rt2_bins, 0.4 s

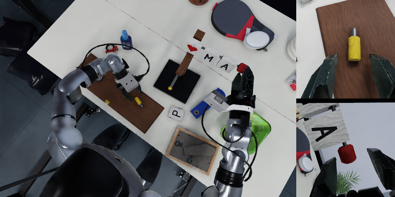R 435 -137 310, 89 45 2, -1 -2 100, 47. L 262 110 29, -22 -72 -66, -95 31 -2, 40. Camera 137 -44 833, 18 13 -98, 59 -81 0

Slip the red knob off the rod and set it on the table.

0 132 130 127 128 128 128 255 127 125 125 128 128 128 132
